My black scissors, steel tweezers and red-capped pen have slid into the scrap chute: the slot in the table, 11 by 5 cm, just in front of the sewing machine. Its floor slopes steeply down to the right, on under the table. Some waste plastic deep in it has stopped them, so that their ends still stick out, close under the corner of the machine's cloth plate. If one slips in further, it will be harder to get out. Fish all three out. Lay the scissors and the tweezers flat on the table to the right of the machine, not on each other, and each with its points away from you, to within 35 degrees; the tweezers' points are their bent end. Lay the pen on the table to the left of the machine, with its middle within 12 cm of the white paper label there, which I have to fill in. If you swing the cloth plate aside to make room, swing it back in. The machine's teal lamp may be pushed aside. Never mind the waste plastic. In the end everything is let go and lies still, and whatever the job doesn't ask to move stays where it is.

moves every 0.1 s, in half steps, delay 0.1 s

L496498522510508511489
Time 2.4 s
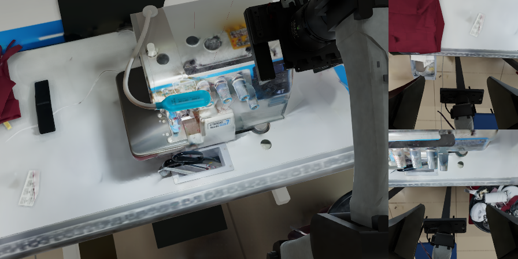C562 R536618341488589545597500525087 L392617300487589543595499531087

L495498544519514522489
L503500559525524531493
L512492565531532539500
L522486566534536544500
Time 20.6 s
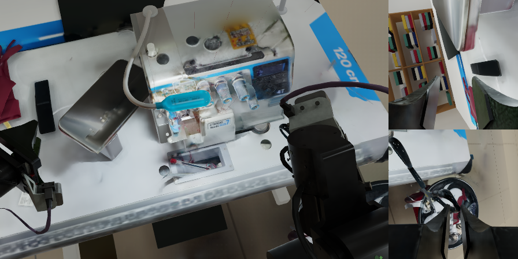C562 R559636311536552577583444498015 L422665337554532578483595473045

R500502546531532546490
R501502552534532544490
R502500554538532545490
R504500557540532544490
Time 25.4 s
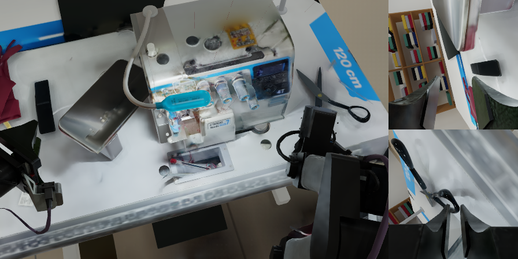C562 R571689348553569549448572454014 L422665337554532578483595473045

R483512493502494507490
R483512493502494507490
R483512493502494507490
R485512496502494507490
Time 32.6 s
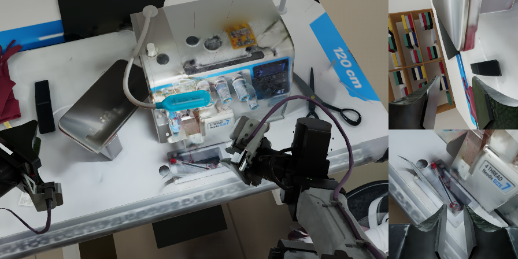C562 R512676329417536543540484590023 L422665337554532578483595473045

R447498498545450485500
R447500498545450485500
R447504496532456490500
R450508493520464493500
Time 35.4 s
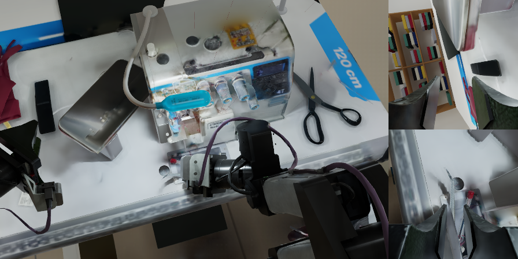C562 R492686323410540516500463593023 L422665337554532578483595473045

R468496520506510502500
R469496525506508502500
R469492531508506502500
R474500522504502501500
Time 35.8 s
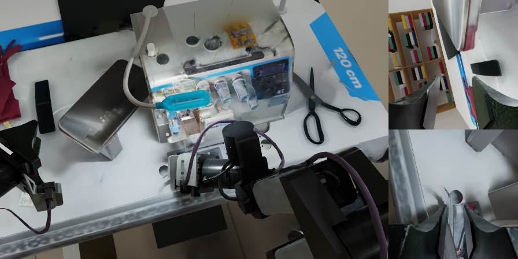C562 R486686324409539517501463593023 L422665337554532578483595473045

R475504516502498499500
R483498518
R488492522506502500500
R493488525508504500476
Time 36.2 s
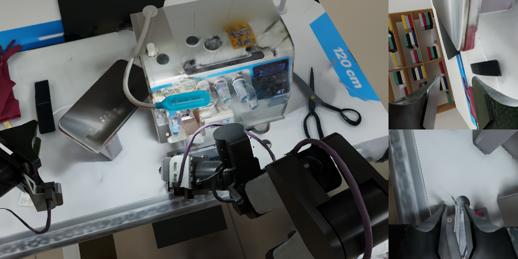C562 R484688322409540513499466594023 L422665337554532578483595473045

R493488525508504500476
R493488525508504502489
R495492519504504501493
R495492519506502502493
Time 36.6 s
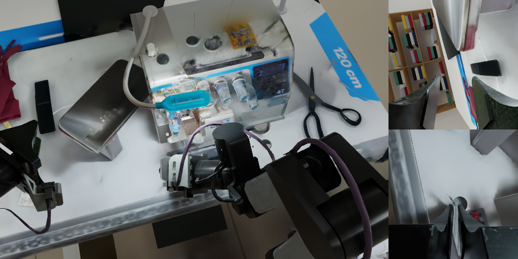C562 R483688323410540515499464593008 L422665337554532578483595473045

R496490515506502502493
R501494502
R506500491
R507494498497516497493
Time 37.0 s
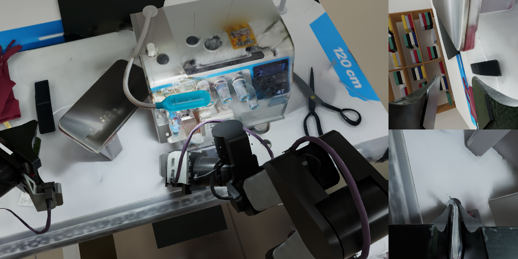C562 R483687325409539516500462593008 L422665337554532578483595473045

R505490503493532496493
R499476502495540497493
R495466503499542498493
R494452507505544497493
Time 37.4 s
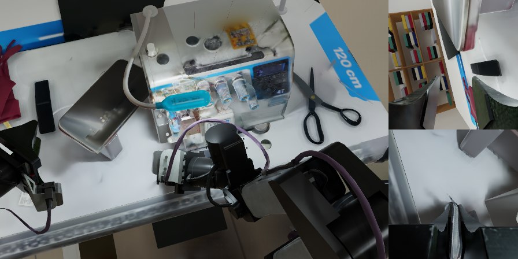C562 R480683326412540527511462592008 L422665337554532578483595473045

R495448511505546495493
R507448506506550491493
R513446507507552489493
R509438498509542490493
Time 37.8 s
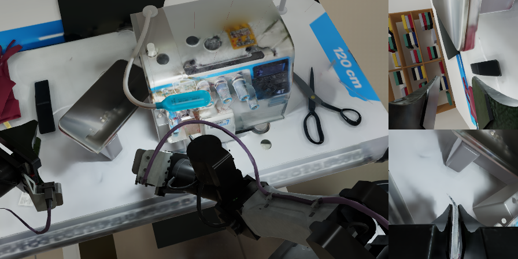C562 R476673324417537541524457587008 L422665337554532578483595473045

R505436489508532492493
R492434483508516500493
R480430480508504508493
R488452491507502506493
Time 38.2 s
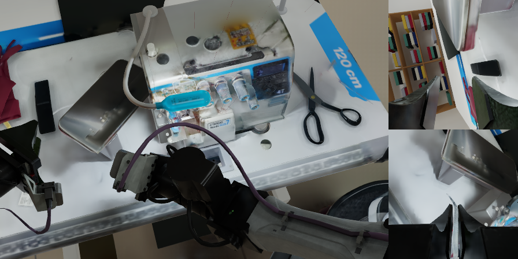C562 R471661321420532551532451581008 L422665337554532578483595473045

R496468499503502503493
R507484504
R509490504
R509488504
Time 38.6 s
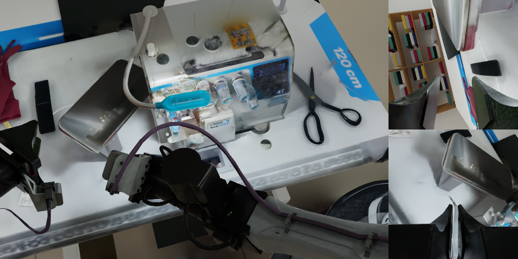C562 R469658320419531550531450581008 L422665337554532578483595473045

R507486506503504503493
R505486505
R503490505
R501494502
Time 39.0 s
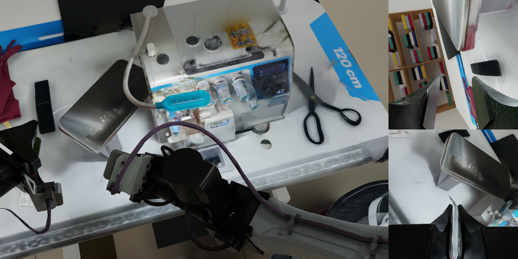C562 R470656320419530551533450580008 L422665337554532578483595473045

R501496502
hold
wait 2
R521520491490506489493
R544542483481510476493
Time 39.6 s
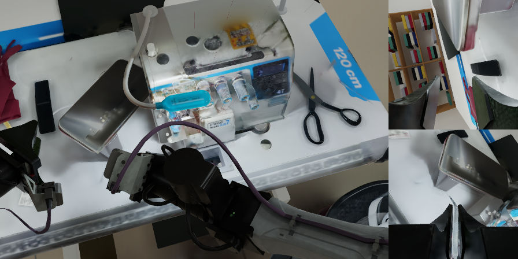C562 R470656320420530552533450580008 L422665337554532578483595473045

R546544481479510476493
R560544475474512472493
R575546468469516469493
R573540467470514471493
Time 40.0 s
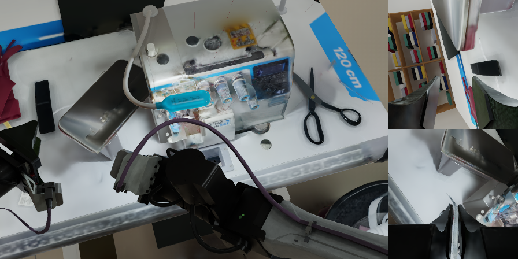C562 R477659318426541553533453582008 L422665337554532578483595473045

R580528470470516471493
R589524468469518469493
R602516467467520467493
R579518475474516472493
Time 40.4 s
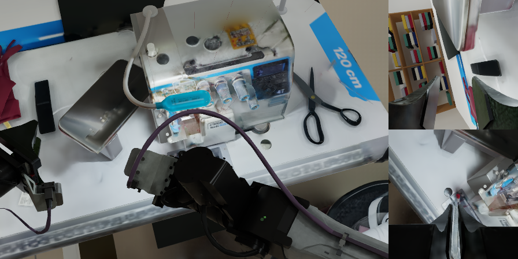C562 R487658314433553553535460585008 L422665337554532578483595473045

R581516476471518476493
R585512475467518475493
R592494475464522478493
R584476479467518483493
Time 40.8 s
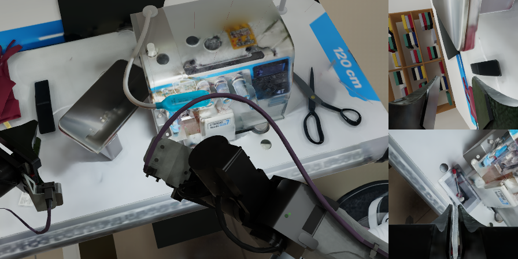C562 R499654313445563554541464584008 L422665337554532578483595473045

R580478480467514485493
R577480481465512485493
R558492478469504486493
R551494489473502487493
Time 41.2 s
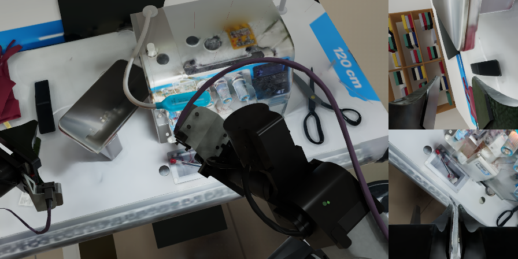C562 R512644315455569557554470578008 L422665337554532578483595473045

R549500501473502487493
R558490517474508487493
R540492513480500491493
R537496516481500493493
